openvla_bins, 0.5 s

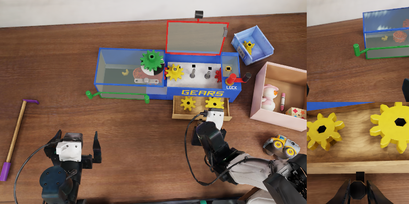R 169 76 887, -8 -44 90, 99 9 13, 19. L -217 95 735, -2 -78 63, 99 6 10, 99. Camera 885, -1 -37 -93

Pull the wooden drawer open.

123 135 123 129 126 127 30 128 128 128 128 128 128 254
